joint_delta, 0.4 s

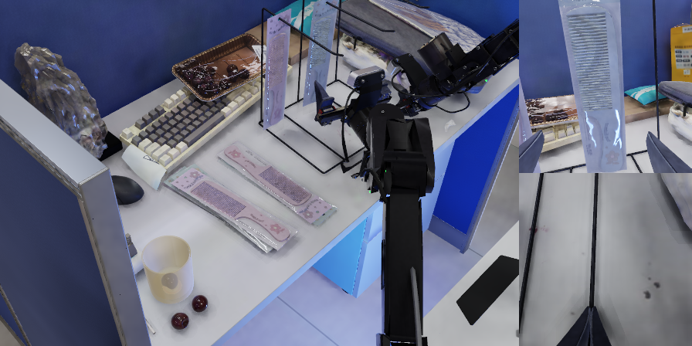R joints 4 103 49 5 -4 13, 420 -258 12, 61 10 -78, -5 -98 -17, 4. L joints -49 147 90 76 -31 16, 487 -110 131, 94 -26 23, -25 -97 -7, 87. Camera -135 694 843, 52 -49 -70, -69 -73 0

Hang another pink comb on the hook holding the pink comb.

R500500500500500500496 L540393343489665576501
